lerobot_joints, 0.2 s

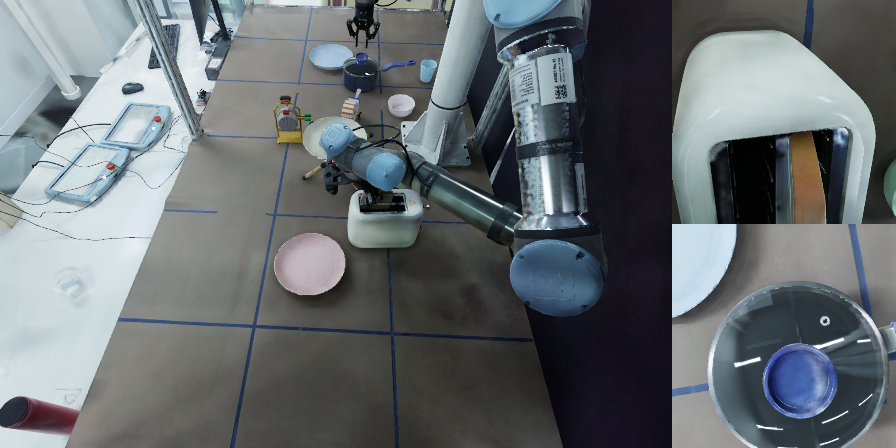R joints 37 -94 138 -96 114 162, 307 -372 217, 1 0 -100, -98 19 0, 40. L joints -53 -79 -125 -89 -151 -43, 263 450 207, -40 -24 -88, 7 -97 23, 20. Camera 371 1121 1008, 1 -57 -82, -100 -4 1
{"right_j1.pos": 37.3, "right_j2.pos": -93.6, "right_j3.pos": 137.8, "right_j4.pos": -96.3, "right_j5.pos": 114.4, "right_j6.pos": 162.0, "right_grip.pos": 45, "left_j1.pos": -52.5, "left_j2.pos": -78.9, "left_j3.pos": -124.9, "left_j4.pos": -89.3, "left_j5.pos": -151.3, "left_j6.pos": -42.9, "left_grip.pos": 22}

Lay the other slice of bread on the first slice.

{"right_j1.pos": 37.3, "right_j2.pos": -93.6, "right_j3.pos": 137.8, "right_j4.pos": -96.3, "right_j5.pos": 114.4, "right_j6.pos": 162.0, "right_grip.pos": 45, "left_j1.pos": -52.3, "left_j2.pos": -79.2, "left_j3.pos": -125.0, "left_j4.pos": -88.6, "left_j5.pos": -151.2, "left_j6.pos": -42.3, "left_grip.pos": 11}
